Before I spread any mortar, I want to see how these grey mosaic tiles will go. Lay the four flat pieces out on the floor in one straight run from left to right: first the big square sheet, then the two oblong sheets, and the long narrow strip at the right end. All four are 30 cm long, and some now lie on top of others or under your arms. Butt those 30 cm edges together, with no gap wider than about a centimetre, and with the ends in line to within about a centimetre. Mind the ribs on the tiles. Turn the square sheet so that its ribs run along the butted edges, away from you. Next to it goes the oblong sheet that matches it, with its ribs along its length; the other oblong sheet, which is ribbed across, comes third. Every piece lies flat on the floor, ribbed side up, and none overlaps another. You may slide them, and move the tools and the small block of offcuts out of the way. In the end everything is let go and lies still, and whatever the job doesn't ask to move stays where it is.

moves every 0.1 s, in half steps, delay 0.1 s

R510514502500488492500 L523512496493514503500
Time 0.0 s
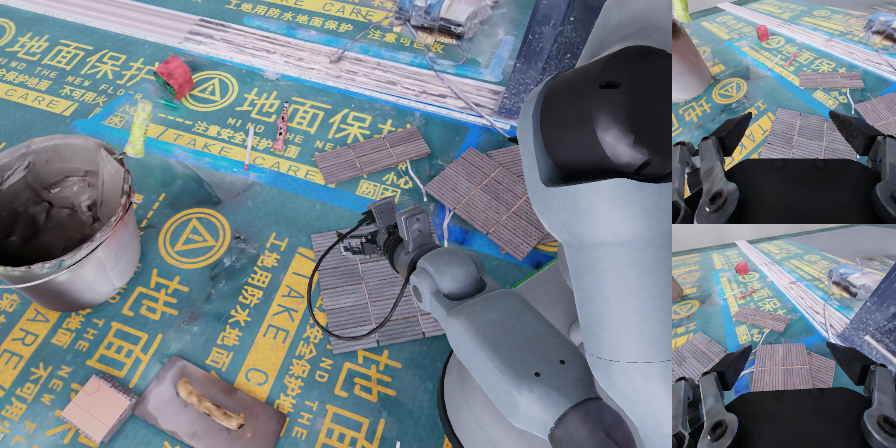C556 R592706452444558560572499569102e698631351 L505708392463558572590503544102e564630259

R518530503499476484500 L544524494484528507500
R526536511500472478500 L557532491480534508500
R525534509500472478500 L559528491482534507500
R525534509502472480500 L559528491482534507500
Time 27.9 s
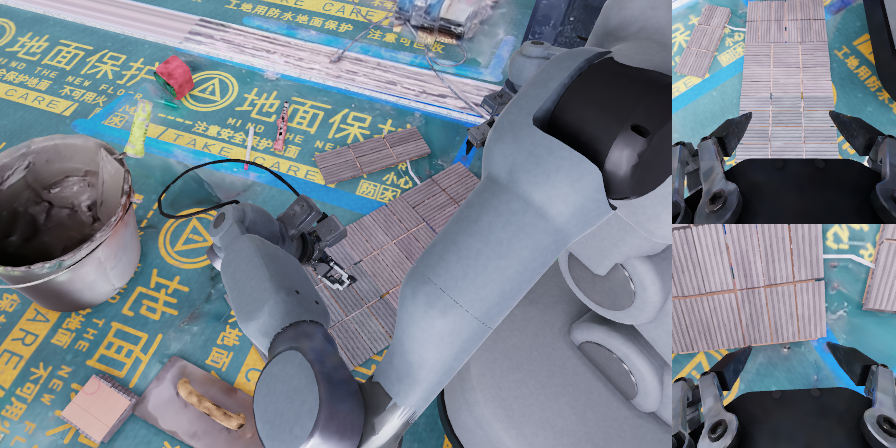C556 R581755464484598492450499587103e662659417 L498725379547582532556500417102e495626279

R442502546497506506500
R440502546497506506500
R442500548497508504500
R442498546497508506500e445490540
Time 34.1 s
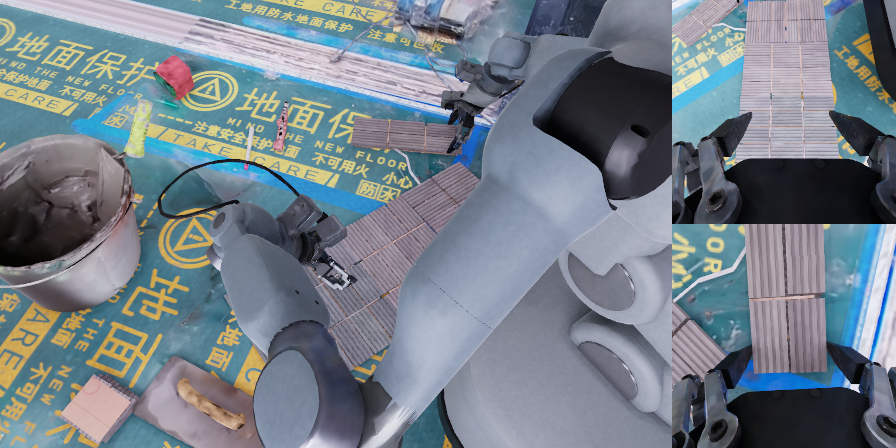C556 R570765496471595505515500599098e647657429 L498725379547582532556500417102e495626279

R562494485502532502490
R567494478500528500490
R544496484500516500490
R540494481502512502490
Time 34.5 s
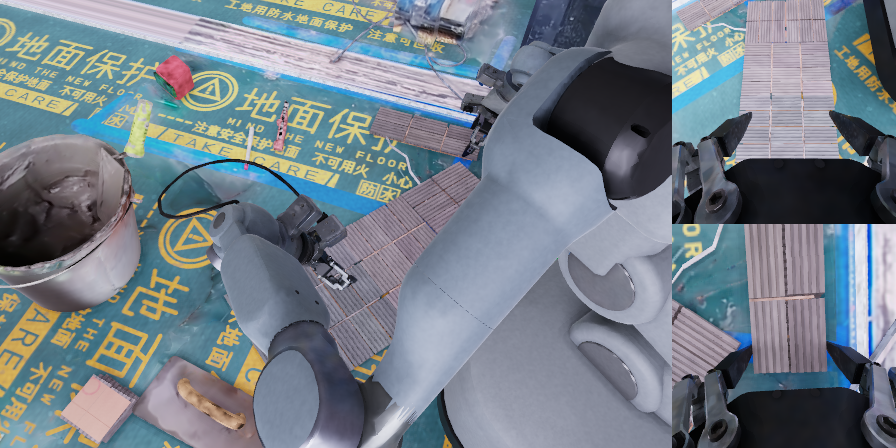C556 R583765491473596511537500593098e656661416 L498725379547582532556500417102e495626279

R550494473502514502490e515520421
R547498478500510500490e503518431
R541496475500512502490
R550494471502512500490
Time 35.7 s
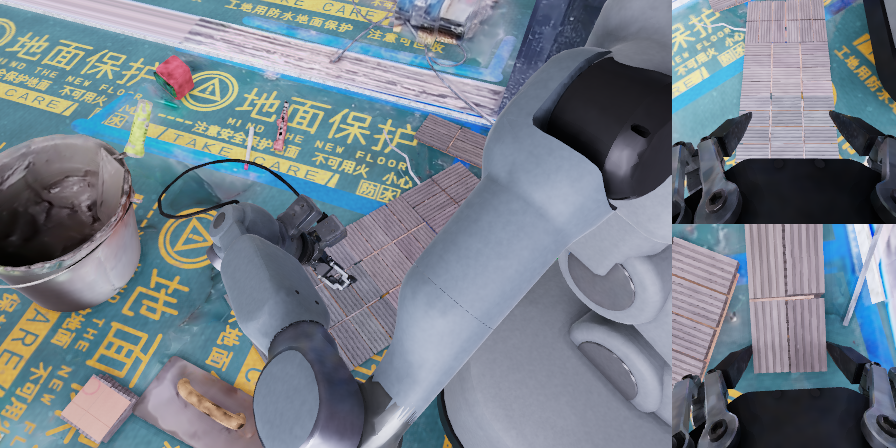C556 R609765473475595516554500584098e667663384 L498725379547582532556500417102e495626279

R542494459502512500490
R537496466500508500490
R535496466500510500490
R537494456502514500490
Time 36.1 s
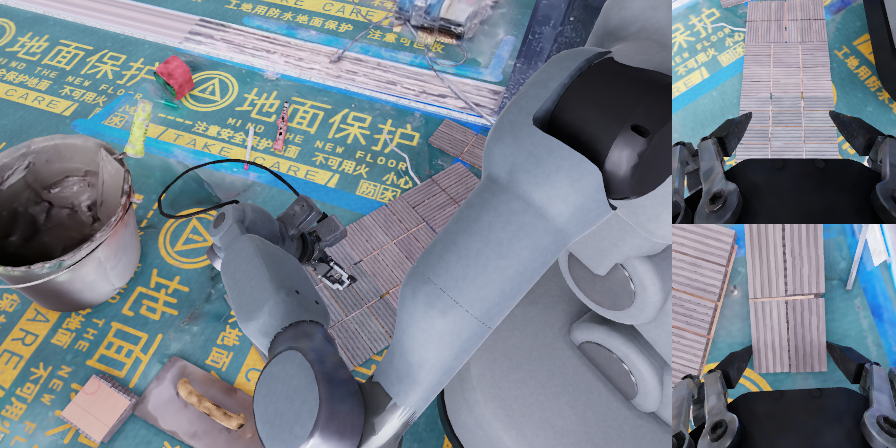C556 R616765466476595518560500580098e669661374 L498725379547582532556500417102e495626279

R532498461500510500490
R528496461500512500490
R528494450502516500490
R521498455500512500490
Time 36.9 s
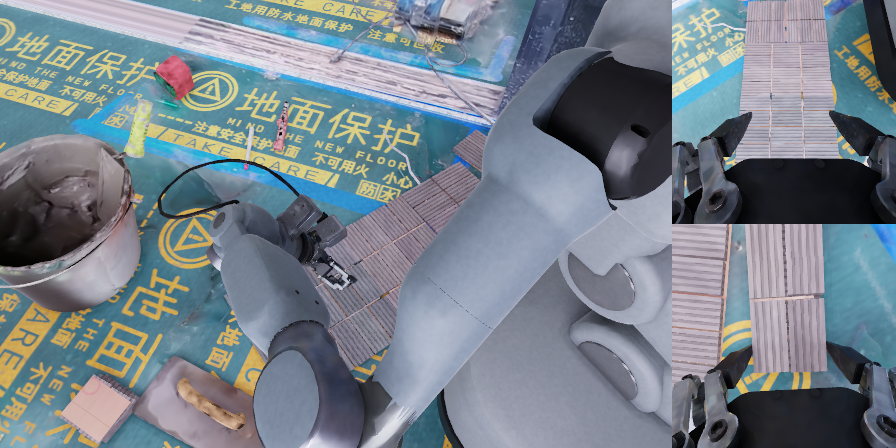C556 R625765447480595522574500567098e668654353 L498725379547582532556500417102e495626279

R497494461502510500490
R497496461500510500490
R497496473500508500490e521482486
R496496479502508500490e531484496
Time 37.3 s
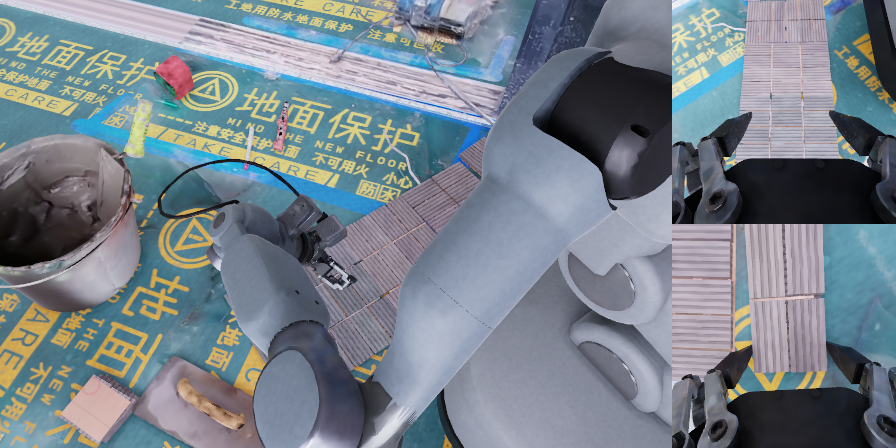C556 R624765439481595524580500560097e667651346 L498725379547582532556500417102e495626279

R496496479
R493496482500504500490
R492496486
R494496489500504500490e527490505
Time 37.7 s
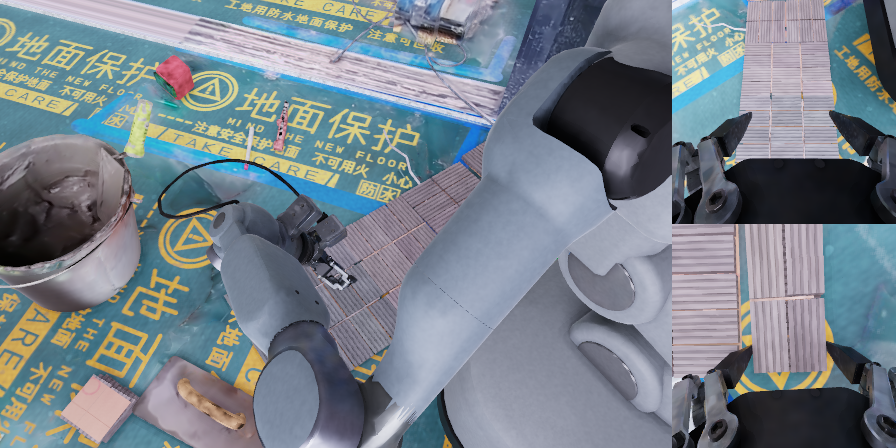C556 R624765435483595525581500558097e671648345 L498725379547582532556500417102e495626279

R496496489502504500490e539488511
R496496487
R494496489500502500490
R495496495
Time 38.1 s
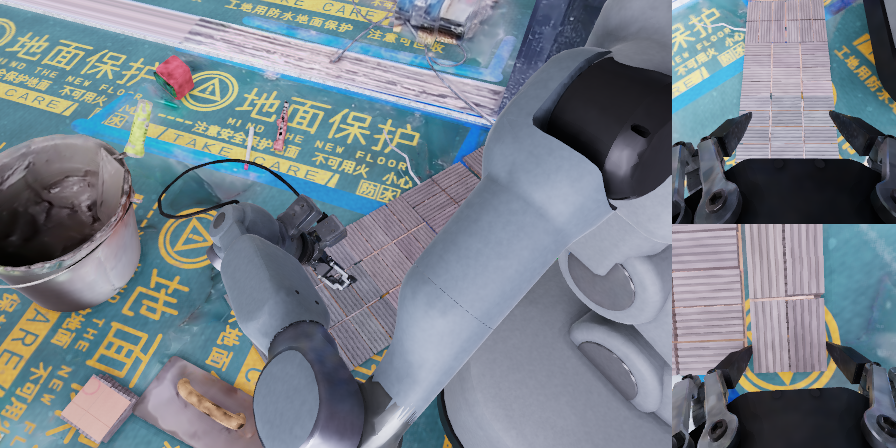C556 R623765432484595525583499556097e674647345 L498725379547582532556500417102e495626279

R496496501e517496509
R499496504e518496512
R501496504
R499496504
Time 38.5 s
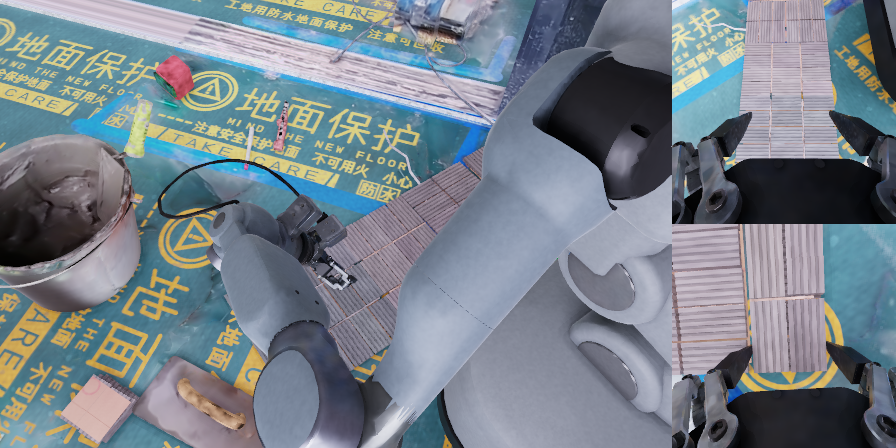C556 R623765432484595525583500556097e675647346 L498725379547582532556500417102e495626279

R497498504
hold
hold
R498496502
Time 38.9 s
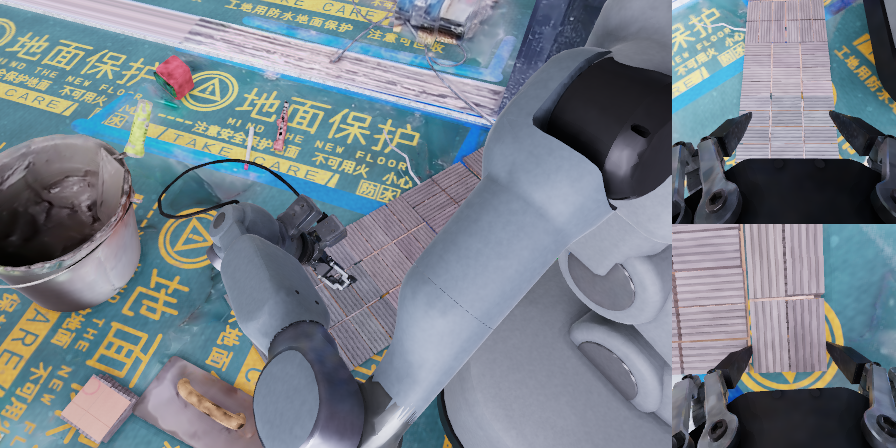C556 R623765432484595525583500556097e676646346 L498725379547582532556500417102e495626279

R494496499
R491496494502498500490e527494517
R487498491e536494523
R489500492
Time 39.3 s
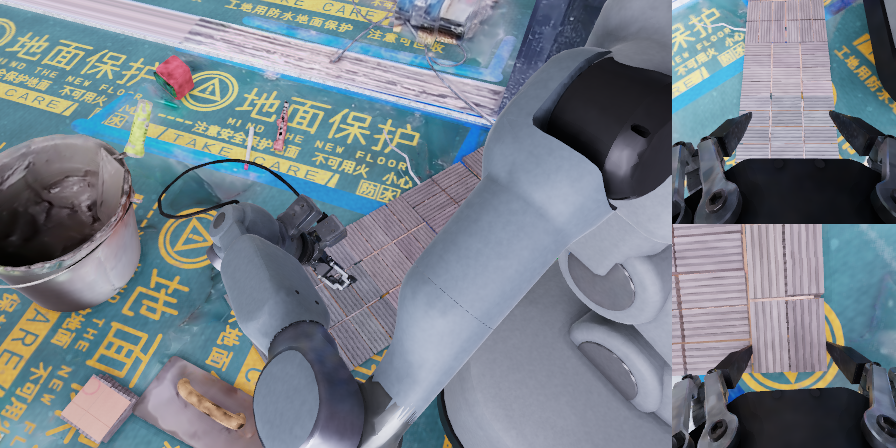C556 R622764432484595526583499556097e678646347 L498725379547582532556500417102e495626279

R487500491
R491500496e515498515
R494500497e515498515
hold
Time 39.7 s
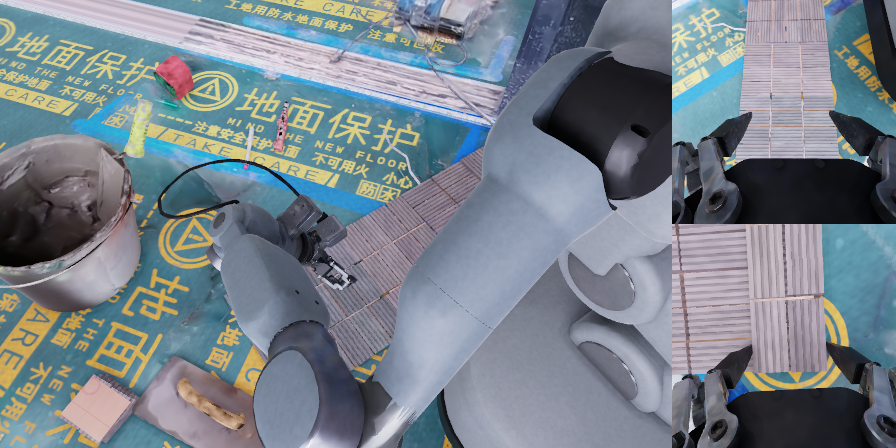C556 R621764431484595526583499556097e681645349 L498725379547582532556500417102e495626279

R494500499
R494500499
R494500499
R496500499
hold
R498504500
R500506500
R500504500498500502514e517498519
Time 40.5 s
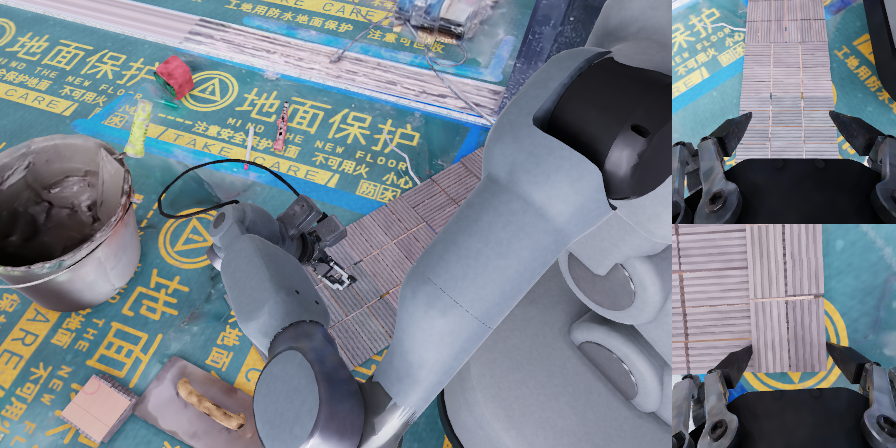C556 R621764431484595526583499556097e682645351 L498725379547582532556500417102e495626279

R500502500498500502505e517498518
hold
R507504497
R509504498
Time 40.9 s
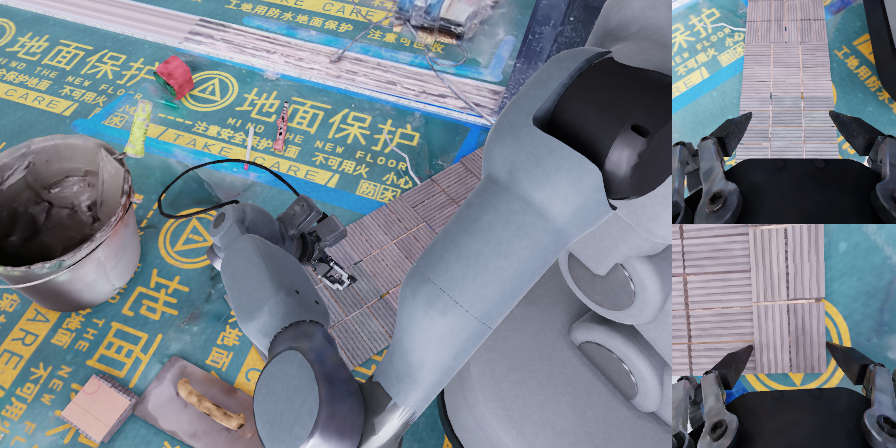C556 R620764431482595525582500557101e684645352 L498725379547582532556500417102e495626279

R507504497
R507502497
R509474494
R514446489
R509414506507500503500e563450502
R504398521515498507500
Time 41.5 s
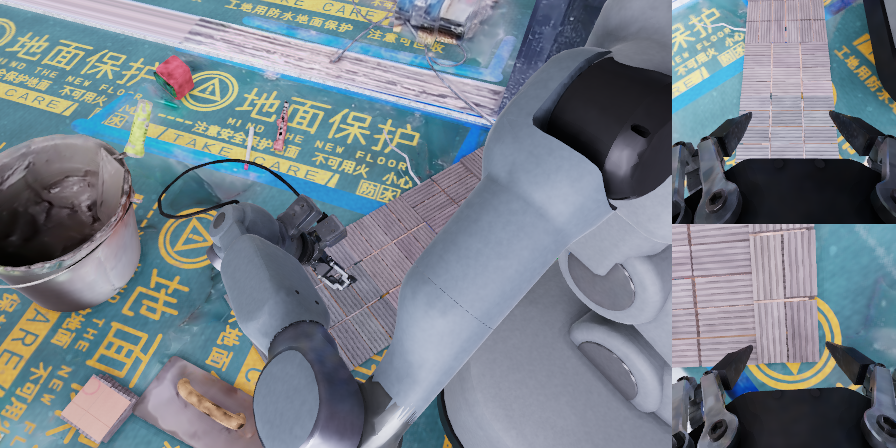C556 R623755431483595527583500556101e690640351 L498725379547582532556500417102e495626279

R497390526516496511500
R500388531516498511500e559434501
R501386535518498512500e559432509
R500388533518498512500
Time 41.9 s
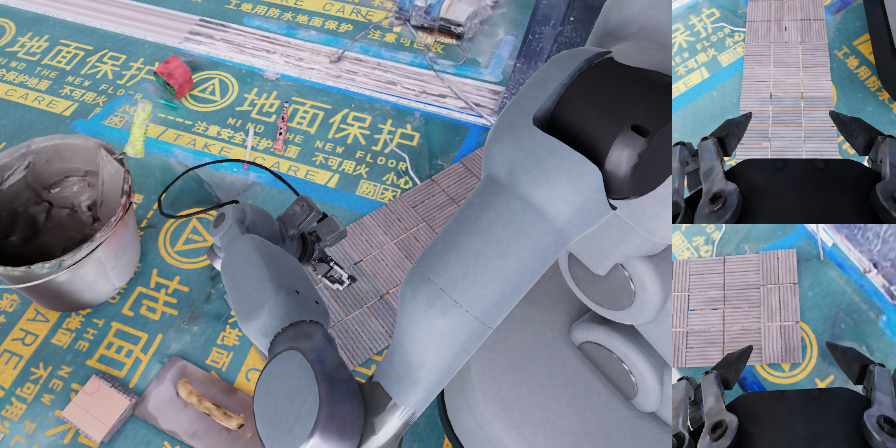C556 R623736436476590536582500557101e699630351 L498725379547582532556500417102e495626279

R501434516509498506500
R499478506e513486507
hold
hold
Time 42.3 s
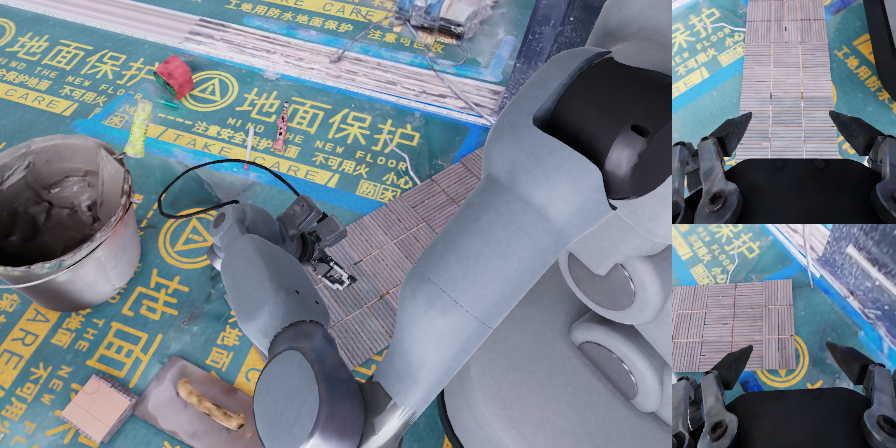C556 R623725439472587541582499557101e704622351 L498725379547582532556500417102e495626279

hold
hold
hold
hold
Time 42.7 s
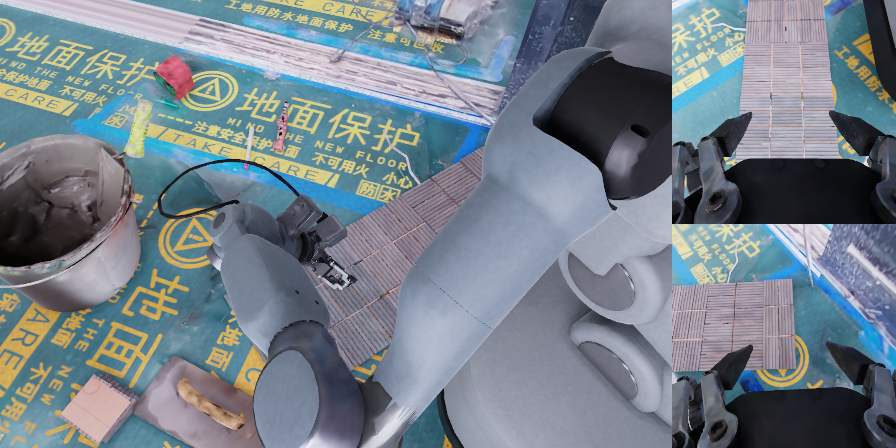C556 R623725439472587541582499558101e705622351 L498725379547582532556500417102e495626279

hold
hold
hold
hold
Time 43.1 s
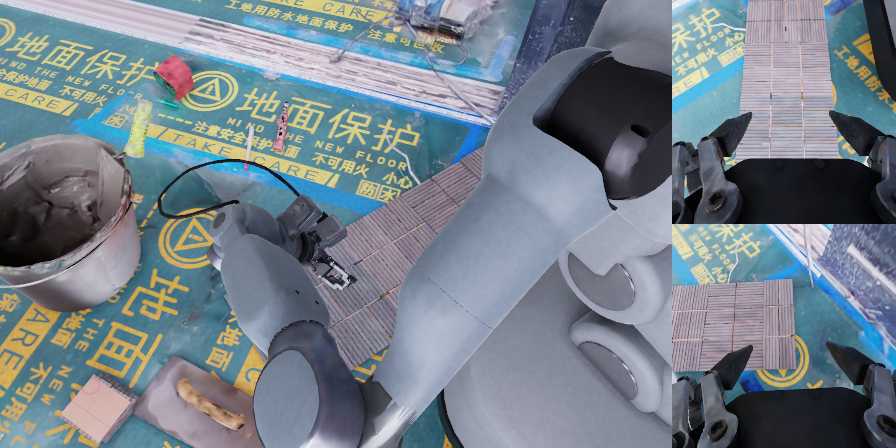C556 R623725439472587541582499558101e705622351 L498725379547582532556500417102e495626279

hold
hold
hold
hold
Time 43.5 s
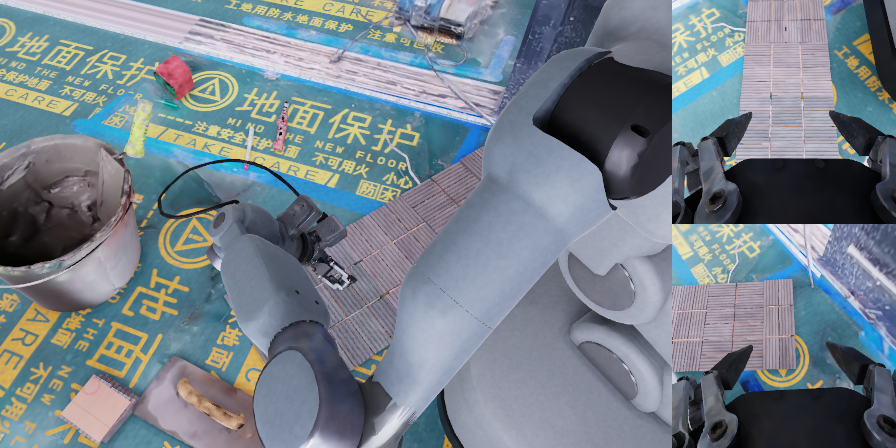C556 R623725439472587541582499558101e705622351 L498725379547582532556500417102e495626279

done
